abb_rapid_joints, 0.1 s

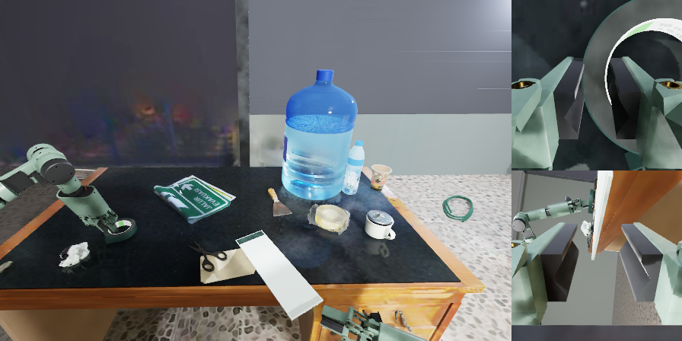R joints 80 -92 -73 -97 101 67 -9, 444 -164 4, 45 89 -2, 10 -8 -99, 29. L joints 35 50 -56 -84 -54 93 -38, 726 504 23, 34 -1 -94, 0 -100 1, 16. Torso joints 413. Base. Camera 97 -1 568, 89 1 -46, 2 -100 0
T_ROB_R: MoveAbsJ [79.9,-92.1,-73.3,-97.1,101.4,66.6,-9.4], vmax, fine, tool0;
T_ROB_R: g_MoveTo 28.5;
T_ROB_L: MoveAbsJ [35.3,49.7,-56.4,-84.0,-54.2,92.6,-38.2], vmax, fine, tool0;
T_ROB_L: g_MoveTo 15.6;
Set_torso [413.0];
Set_base [0.0,0.0,0.0];

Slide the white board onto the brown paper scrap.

T_ROB_R: MoveAbsJ [81.5,-89.9,-73.9,-98.2,99.3,67.9,-18.2], vmax, fine, tool0;
T_ROB_R: g_MoveTo 0.0;
T_ROB_L: g_MoveTo 0.0;
